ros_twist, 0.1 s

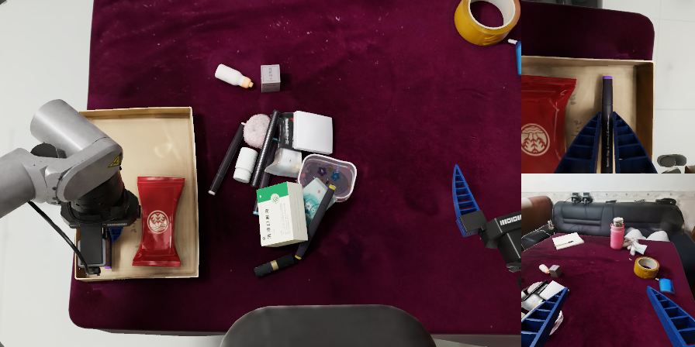R 343 -322 246, 94 24 -26, 25 -97 -1, 102. L 284 277 44, -33 7 -94, -7 99 10, 14. Camera 127 18 1151, 23 -1 -97, -2 -100 0

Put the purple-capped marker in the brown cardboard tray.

right_twist: {linear: {x: 0.000, y: 0.000, z: 0.000}, angular: {x: 0.00, y: 0.00, z: 0.00}}
right_gripper: {position: 0.102}
left_twist: {linear: {x: 0.003, y: 0.002, z: -0.018}, angular: {x: 0.00, y: 0.00, z: 0.00}}
left_gripper: {position: 0.000}
